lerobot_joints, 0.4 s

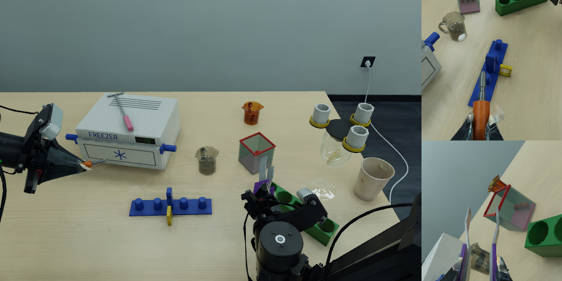R joints 50 106 34 69 57 58, 361 -91 125, 99 -10 -7, -11 -56 -82, 26. L joints 19 105 95 -81 57 95, 371 284 196, 25 -80 -55, -95 -30 0, 13. Camera -34 30 605, 76 0 -65, -1 -100 0
{"right_j1.pos": 50.3, "right_j2.pos": 106.0, "right_j3.pos": 33.6, "right_j4.pos": 69.4, "right_j5.pos": 56.7, "right_j6.pos": 57.9, "right_grip.pos": 30, "left_j1.pos": 19.4, "left_j2.pos": 105.5, "left_j3.pos": 94.7, "left_j4.pos": -81.4, "left_j5.pos": 56.7, "left_j6.pos": 95.4, "left_grip.pos": 14}

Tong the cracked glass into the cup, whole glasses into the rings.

{"right_j1.pos": 49.1, "right_j2.pos": 113.6, "right_j3.pos": 42.8, "right_j4.pos": 61.7, "right_j5.pos": 53.0, "right_j6.pos": 27.6, "right_grip.pos": 27, "left_j1.pos": 19.4, "left_j2.pos": 105.5, "left_j3.pos": 94.7, "left_j4.pos": -81.4, "left_j5.pos": 56.7, "left_j6.pos": 95.4, "left_grip.pos": 0}
